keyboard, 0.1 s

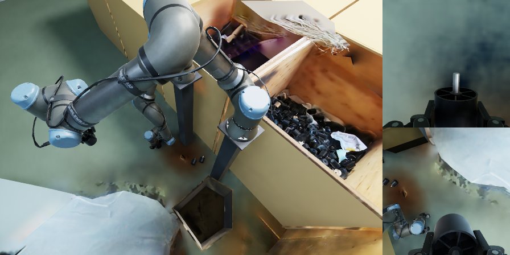R -464 712 347, 8 100 -1, -90 7 -44, 47. L -327 1602 704, 9 98 16, 72 -17 67, 48. Camera 1674, 0 87 49, 100 0 0

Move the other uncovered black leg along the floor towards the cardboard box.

R> x40 L> d2 r3 s4 q1 x41
